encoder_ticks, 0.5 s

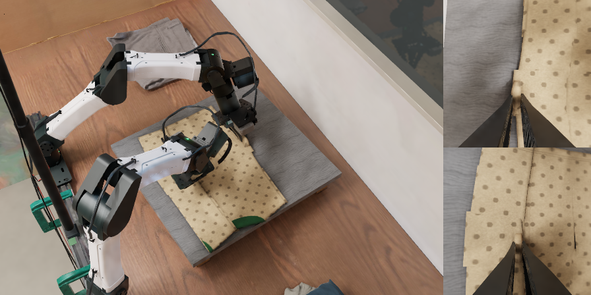R joints 26 101 70 -41 -24 -68, 314 -26 105, 8 47 -88, 99 9 14, 11. L joints -18 141 132 -62 25 65, 501 15 105, 14 -48 -86, -99 -8 -12, 12. Camera 26 -756 1221, 29 54 -79, 88 -47 0
2347,3201,2848,1576,1774,1274,11,1839,3656,3550,1338,2333,2789,12

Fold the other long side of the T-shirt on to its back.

2336,3207,2876,1563,1756,1275,0,1839,3656,3550,1338,2333,2789,0
